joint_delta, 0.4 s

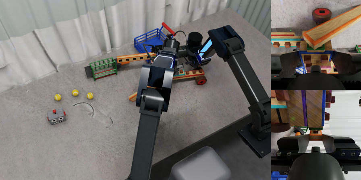R joints -9 162 93 69 -78 90, 536 -166 122, 36 93 1, 1 -1 100, 31. L joints -43 139 107 -28 -13 -19, 433 -118 130, 47 -18 -86, 36 93 0, 63. Camera -169 354 1037, 51 -29 -81, -51 -86 -1

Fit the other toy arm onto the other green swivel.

R502494489506503499469 L500500500500500500459
